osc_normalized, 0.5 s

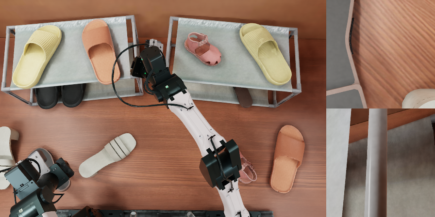R 554 103 195, 66 49 -57, 9 -80 -59, 12. L 167 365 148, 35 21 -91, 62 -78 6, 80. Camera 152 6 969, 28 0 -96, 1 -100 0

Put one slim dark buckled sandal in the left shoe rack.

[0.000, 0.000, 0.000, 0.000, 0.000, 0.000, 1.00, -0.219, -0.011, 0.086, -0.052, 0.111, 0.138, -0.70]
